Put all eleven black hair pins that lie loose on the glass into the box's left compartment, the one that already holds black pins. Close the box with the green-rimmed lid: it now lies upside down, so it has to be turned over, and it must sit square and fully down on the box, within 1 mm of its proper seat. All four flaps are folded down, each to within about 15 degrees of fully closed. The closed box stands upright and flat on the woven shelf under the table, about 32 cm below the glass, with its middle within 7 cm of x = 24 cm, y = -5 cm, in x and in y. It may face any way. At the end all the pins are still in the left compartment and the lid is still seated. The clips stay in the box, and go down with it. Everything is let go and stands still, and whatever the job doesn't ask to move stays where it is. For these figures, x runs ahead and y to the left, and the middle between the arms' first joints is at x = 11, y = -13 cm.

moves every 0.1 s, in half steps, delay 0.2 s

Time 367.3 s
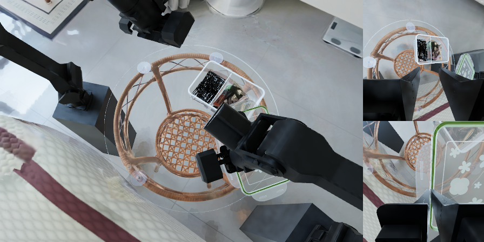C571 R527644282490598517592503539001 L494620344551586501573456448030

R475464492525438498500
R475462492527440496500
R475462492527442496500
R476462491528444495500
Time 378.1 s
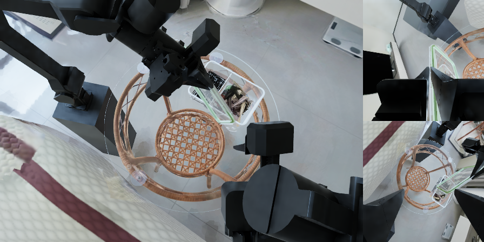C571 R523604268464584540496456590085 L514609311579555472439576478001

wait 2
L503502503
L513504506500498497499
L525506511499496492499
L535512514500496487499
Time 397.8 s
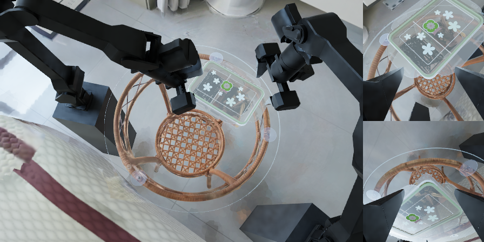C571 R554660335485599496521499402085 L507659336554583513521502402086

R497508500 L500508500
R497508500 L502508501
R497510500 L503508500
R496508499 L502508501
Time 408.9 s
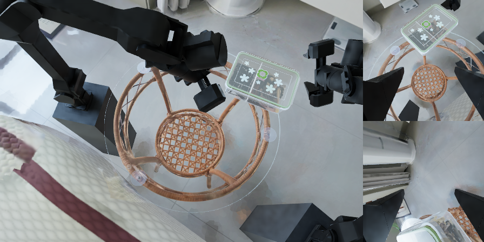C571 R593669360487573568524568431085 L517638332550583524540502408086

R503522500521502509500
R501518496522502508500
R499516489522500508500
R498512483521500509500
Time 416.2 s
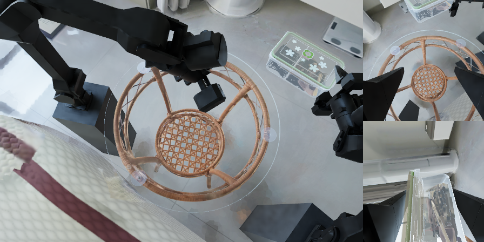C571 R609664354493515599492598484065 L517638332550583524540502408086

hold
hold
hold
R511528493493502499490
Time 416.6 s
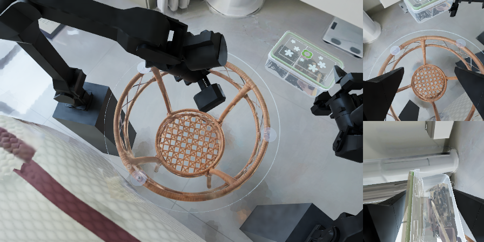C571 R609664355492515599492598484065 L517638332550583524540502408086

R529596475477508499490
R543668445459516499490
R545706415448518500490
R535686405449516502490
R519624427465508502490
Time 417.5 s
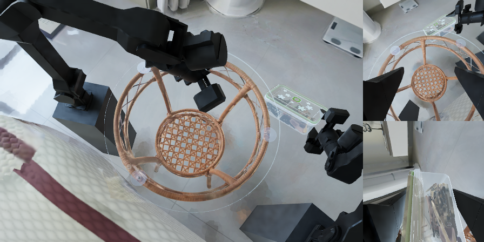C571 R618706335504551586488586450065 L517638332550583524540502408086

hold
hold
R457526480491492508490
R364580428470476524490
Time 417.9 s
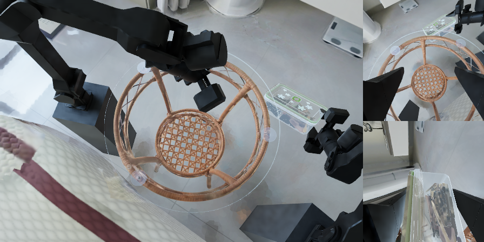C571 R618706335504551586488586450065 L517638332550583524540502408086

R304612376454466537490
R338590375456470531490
R432538435478486513490
R487506487
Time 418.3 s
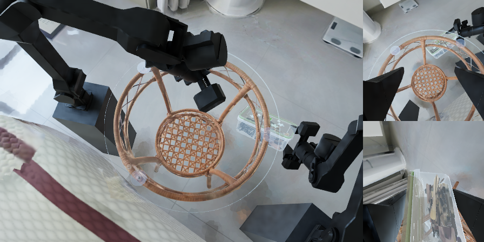C571 R588722315478569569484567428065 L517638332550583524540502408086

hold
hold
hold
hold
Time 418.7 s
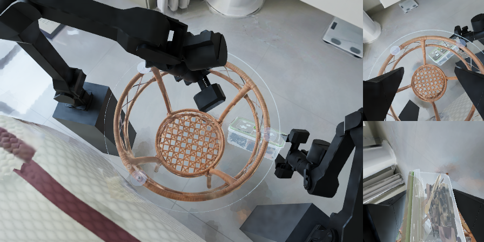C571 R587723315477569568485567427065 L517638332550583524540502408086

R490502494499498504490
R478504492498496509490
R480502493498496509490
R479502491497496510490
R475504489497496510490
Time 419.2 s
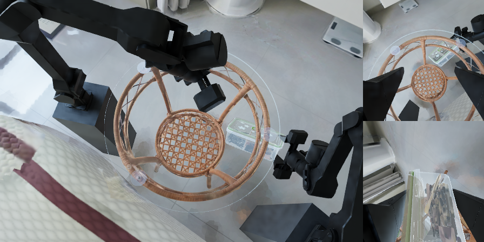C571 R584723313472569567483565426065 L517638332550583524540502408086

R481504492496496507490
R480504493496496507490
R475504492495496509490
R480502493496496507490
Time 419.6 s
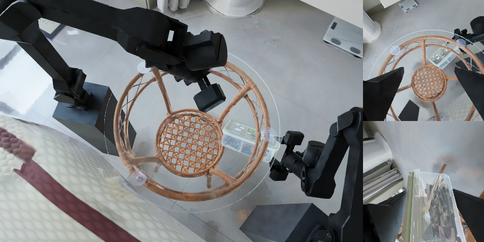C571 R581724312468569565482563424065 L517638332550583524540502408086

R480504496498496506490
R474506499498496506490
R479506501498496506490
R480506499497494503490
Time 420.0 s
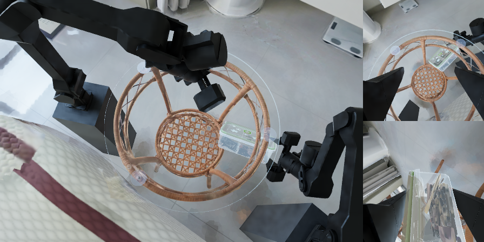C571 R577724311463569563481560423065 L517638332550583524540502408086

R476508498499494502490
R478506498
R480504499502494501490
R480504499502492501490
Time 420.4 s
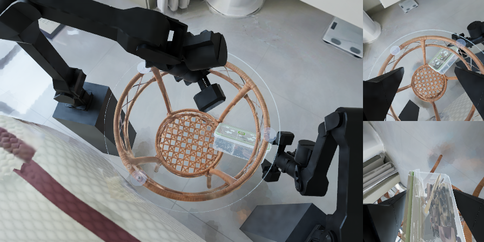C571 R572725311459568561482559421065 L517638332550583524540502408086

R480504496499492502490
R482504493497494500490
R482506490497494500490
R484506492
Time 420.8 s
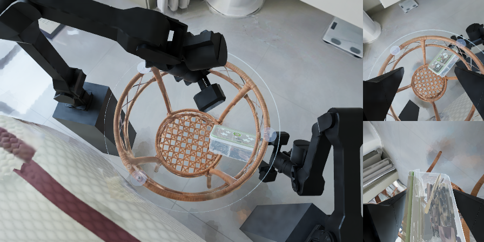C571 R568726310456568559485559421065 L517638332550583524540502408086

R487504494499496502490
R491506492497496500490
R491504492
R490504494497496500490
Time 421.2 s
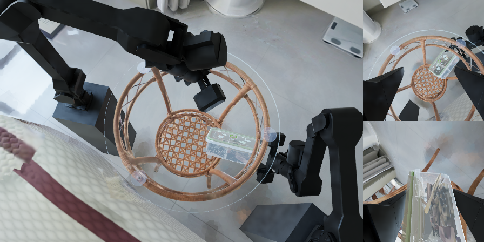C571 R566727309454569557487558419065 L517638332550583524540502408086

R491504492
R492504494497498500490
R492504494
R495502496500498500490
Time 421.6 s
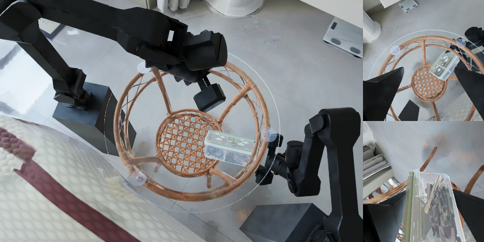C571 R564727307453570554489556418065 L517638332550583524540502408086

R497504495497498500490
R495504493
R492504494497496500490
R494502495
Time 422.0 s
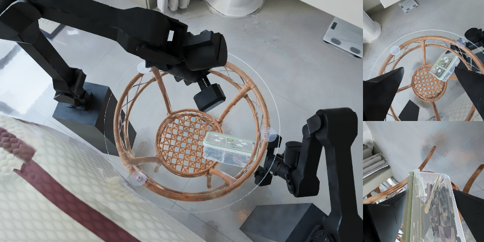C571 R563728306452570553490555417065 L517638332550583524540502408086

R494504492497498500490
R492504494
R494504492497498500490
R497504495
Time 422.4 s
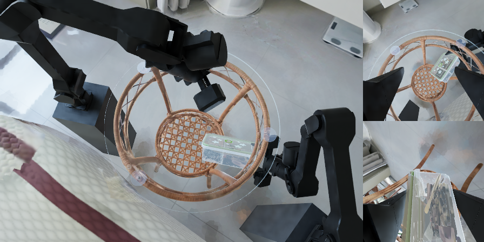C571 R562728305451571551491555417065 L517638332550583524540502408086

R498502496
hold
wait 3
R500500503499500502521
R499500504499502502521
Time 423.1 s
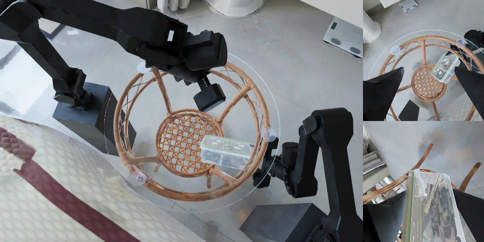C571 R561729305451571551492554416065 L517638332550583524540502408086

R497494516501506506517
R498490522501508508500
R499490526502510510500
R500494516501506506500
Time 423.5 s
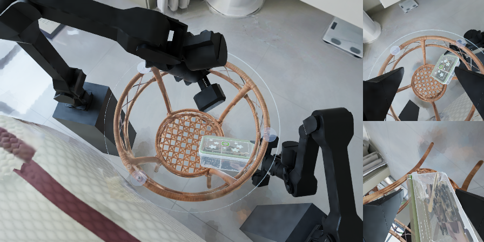C571 R560728306450570552488553416086 L517638332550583524540502408086

R498496514501506506500
R498496514501506506500
R499494517501508506500
R498494514501506506500
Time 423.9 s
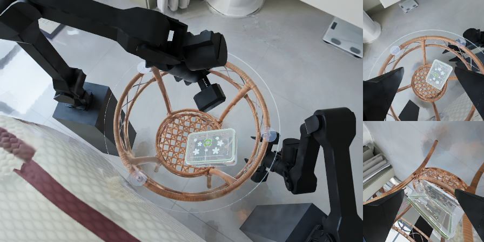C571 R560726310449567555481553418085 L517638332550583524540502408086

R500494513501506506500
R500494513500506503500
R501496511500504503500
R499498507
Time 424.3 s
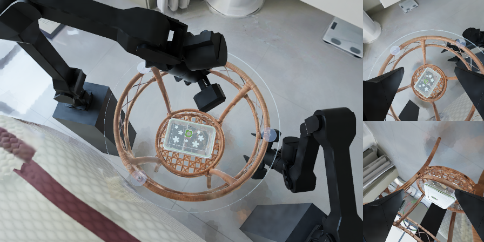C571 R560725313449565557475553419085 L517638332550583524540502408086

R502498507500502503500
R501498506500504503500
R499498507
R498496509500502503500
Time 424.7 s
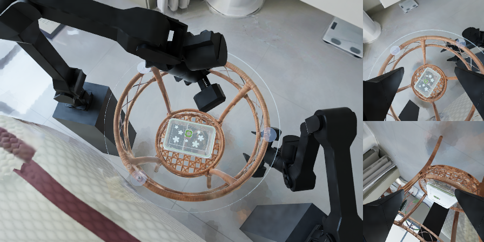C571 R560724315449563558472552419085 L517638332550583524540502408086

R501496508499504504500
R502496510
R501498508500504503500
R499498507
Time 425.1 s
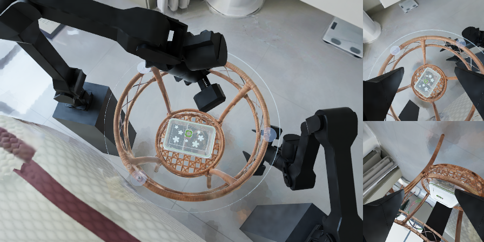C571 R560724316449562559469551420085 L517638332550583524540502408086

R498496509500504503500
R499496510500504503500
R502498507
hold
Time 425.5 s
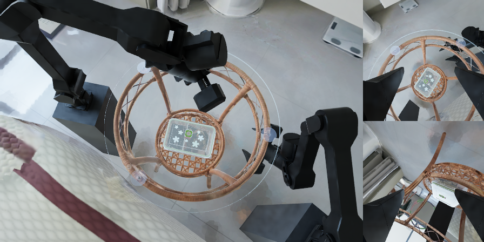C571 R559723318449561561467551421085 L517638332550583524540502408086

hold
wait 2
R528502510500510500500
R595502530500534497500
R650504536499552494500
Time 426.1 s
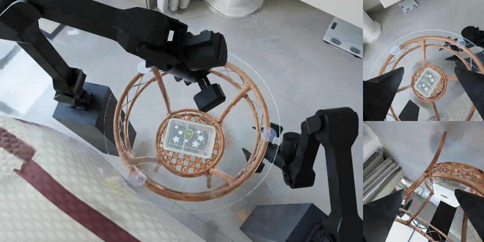C571 R561723319450561562464551422085 L517638332550583524540502408086

R634504523499546494500
R566502508500522497500
R513500500
hold
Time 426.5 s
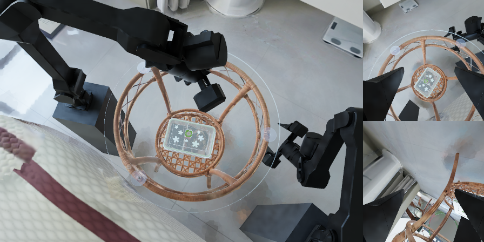C571 R583723324470562573447552434085 L517638332550583524540502408086

hold
hold
hold
hold
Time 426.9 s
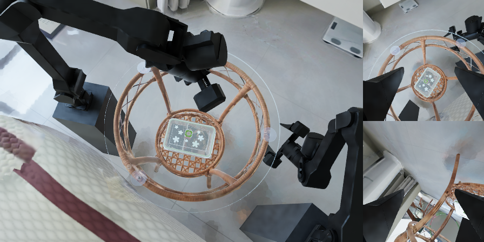C571 R584723324471562573446552434085 L517638332550583524540502408086

hold
hold
hold
hold
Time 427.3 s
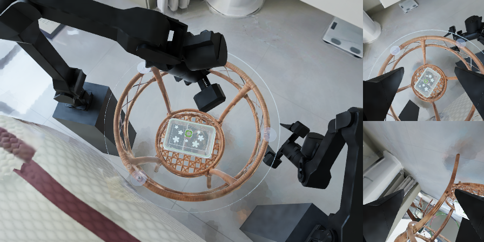C571 R584723324471562573446552434085 L517638332550583524540502408086

hold
hold
hold
hold
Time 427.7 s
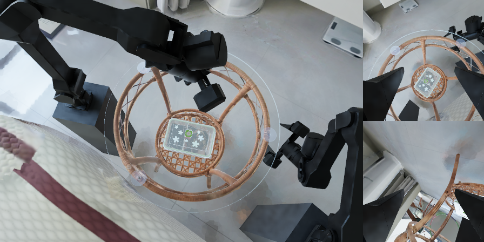C571 R584723324471562573446552434085 L517638332550583524540502408086

done
